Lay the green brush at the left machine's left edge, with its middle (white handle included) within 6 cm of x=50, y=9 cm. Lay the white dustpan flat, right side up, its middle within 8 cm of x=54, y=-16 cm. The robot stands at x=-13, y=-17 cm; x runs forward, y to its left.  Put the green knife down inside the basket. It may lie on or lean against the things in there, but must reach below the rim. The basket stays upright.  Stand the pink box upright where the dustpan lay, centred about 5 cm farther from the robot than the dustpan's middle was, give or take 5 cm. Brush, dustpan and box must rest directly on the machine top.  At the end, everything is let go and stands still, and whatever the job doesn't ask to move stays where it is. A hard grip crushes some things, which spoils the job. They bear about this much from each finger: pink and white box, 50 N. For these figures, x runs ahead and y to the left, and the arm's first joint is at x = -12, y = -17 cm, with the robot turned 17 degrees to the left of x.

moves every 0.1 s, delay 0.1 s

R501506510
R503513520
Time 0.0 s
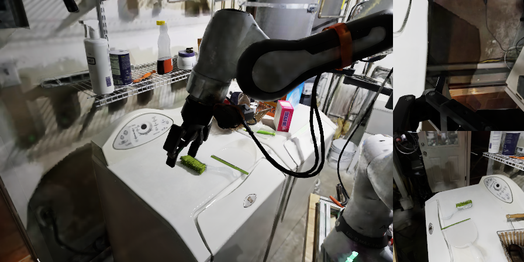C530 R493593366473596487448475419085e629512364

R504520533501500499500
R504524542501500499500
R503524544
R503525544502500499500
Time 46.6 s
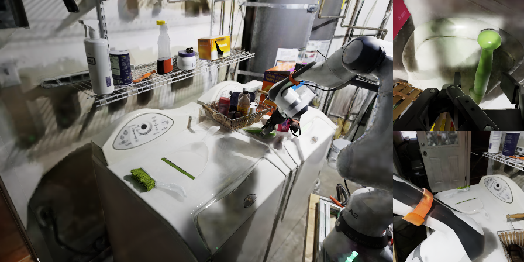C530 R597664538460586533459515410051e637538429

hold
hold
hold
R499501499500500500460
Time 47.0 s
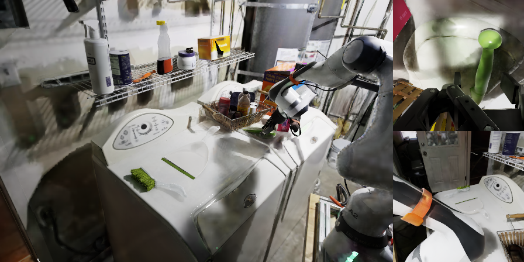C530 R597664538460585533459515410051e638538429

R500501499500500500460
R501502499500500499460
R501503499500500499462
R501503499500500499471
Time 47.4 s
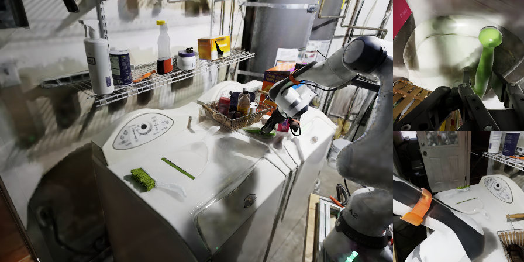C530 R597664539460585533459516410025e638538429

R501502499500501500480
R501502499500501500483
R501502499500501500483
R501502499500501500483
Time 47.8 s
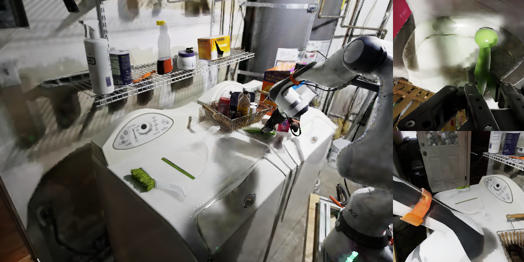C530 R597664538460585533460516410018e638538429

hold
hold
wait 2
R501494487
R501487473
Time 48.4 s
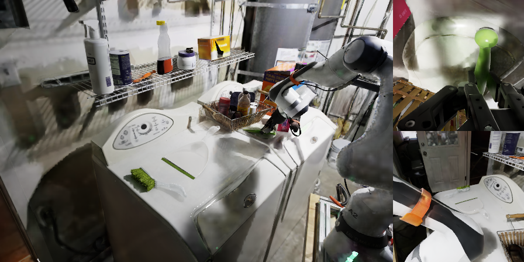C530 R597664538460585533459516410018e638538429

R501480461499503500490
R502473452499506499490
R503465450501507498490
R503461450502513497490
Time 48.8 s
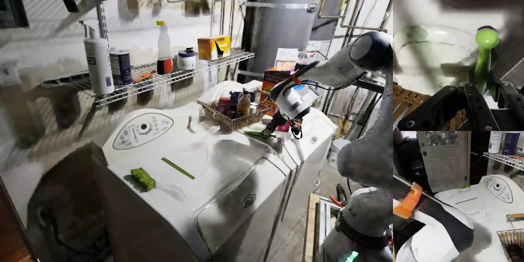C530 R596662530460585534454513412018e639534425

R505460451502518497490
R505462453500522496490
R505463456499524496490
R502464463497524497490
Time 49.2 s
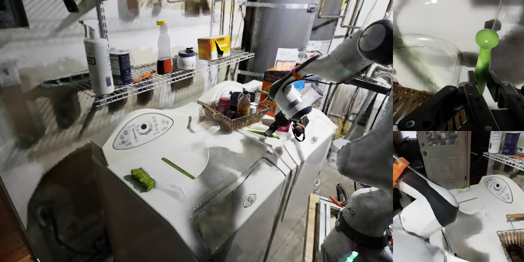C530 R596655517468586540439514422018e634525414

R500468474498519498490
R499468479498517498490
R500472485498514498490
R498472488497514499490
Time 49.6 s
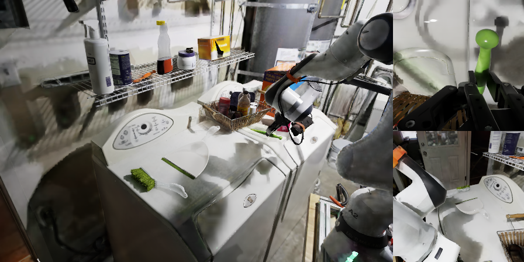C530 R596650509478588542425512435018e626519404

R496473489497513499490
R493471488495514500490
R494473488495513500490
R491469491493517500490
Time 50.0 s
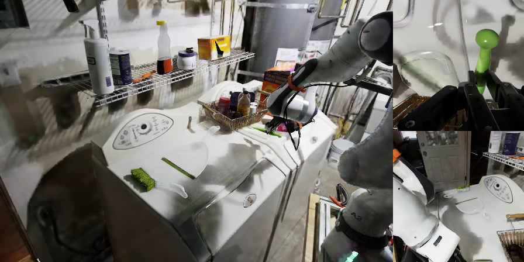C530 R594646507485590541418512444018e623517398

R488465496491521500490
R484462502490524500490
R481459510489526500490
R480460516489527501490
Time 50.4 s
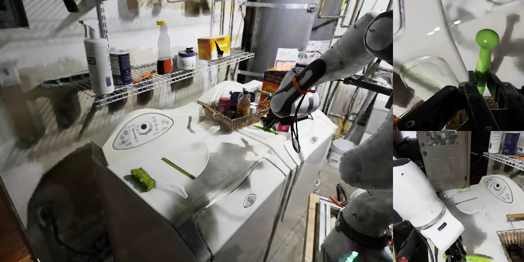C530 R590640505491593535409506460018e623515393

R480462519489527502490
R478465521489527502490
R476468522489526503490
R474472523489526504490
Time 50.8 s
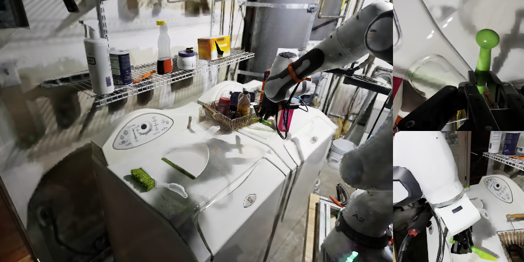C530 R584631509497596527401501485018e622516392

R472474525489526504490
R471476526489526505490
R469477526489526506490
R467479527489525508490
